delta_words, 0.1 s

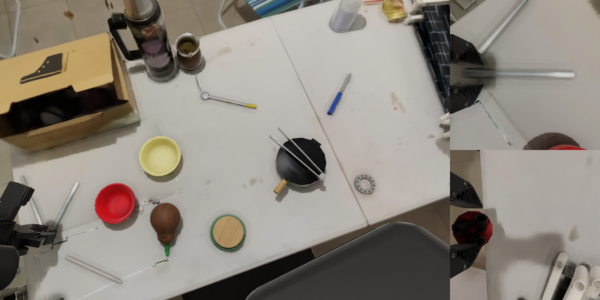R 653 783 208, 31 92 -22, 88 -19 43, 48. L -469 836 45, 5 99 15, 94 0 -34, 26. Camera 862, 0 95 31, 100 0 0

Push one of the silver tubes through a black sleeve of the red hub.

R right 0 tipaway 0 close 45 L right 2 down 12 away 3 tipaway 0 close 2
